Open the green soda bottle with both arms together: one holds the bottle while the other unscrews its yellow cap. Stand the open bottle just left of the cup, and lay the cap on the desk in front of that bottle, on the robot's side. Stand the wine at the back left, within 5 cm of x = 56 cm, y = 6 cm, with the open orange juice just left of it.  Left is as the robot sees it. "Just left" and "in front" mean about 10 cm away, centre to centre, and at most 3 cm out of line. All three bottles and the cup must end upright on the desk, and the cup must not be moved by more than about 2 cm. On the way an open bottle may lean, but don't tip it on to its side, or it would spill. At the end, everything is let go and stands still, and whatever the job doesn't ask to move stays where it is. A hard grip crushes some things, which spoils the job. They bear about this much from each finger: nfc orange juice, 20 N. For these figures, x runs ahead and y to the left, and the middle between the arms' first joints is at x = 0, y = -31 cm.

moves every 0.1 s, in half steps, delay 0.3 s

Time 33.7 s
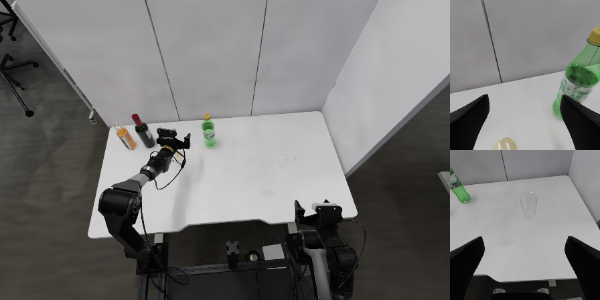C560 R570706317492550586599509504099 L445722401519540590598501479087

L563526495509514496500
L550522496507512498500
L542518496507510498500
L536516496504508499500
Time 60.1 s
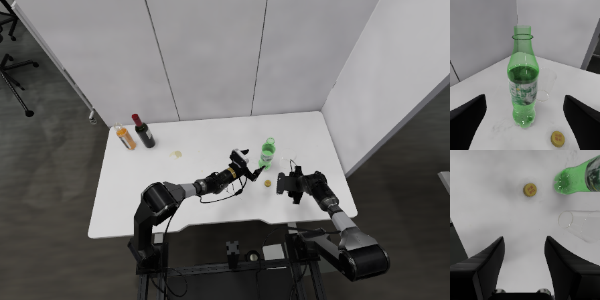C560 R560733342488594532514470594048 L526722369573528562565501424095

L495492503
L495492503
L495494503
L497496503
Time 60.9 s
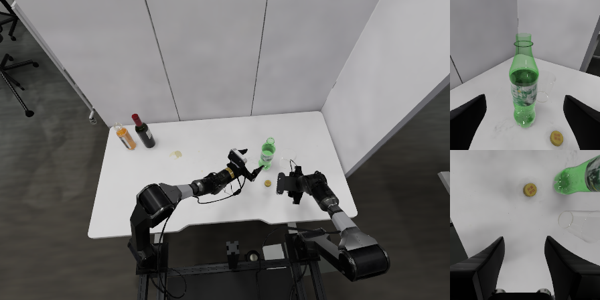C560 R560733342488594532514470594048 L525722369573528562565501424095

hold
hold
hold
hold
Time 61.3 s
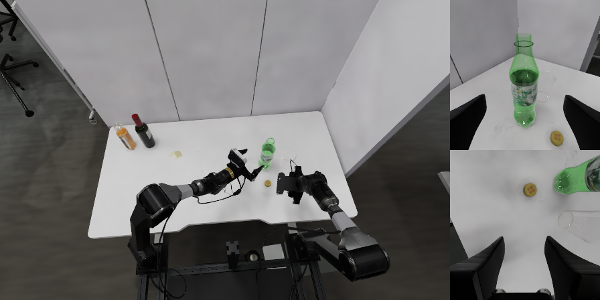C560 R560733342488594532514470594048 L525722369573528562565501424095

hold
hold
hold
hold
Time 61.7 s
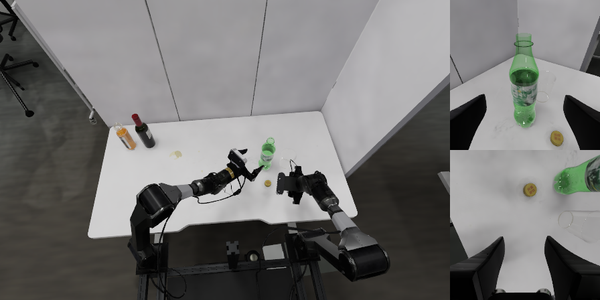C560 R560733342488594532514470594048 L525722369573528562565501424095

done
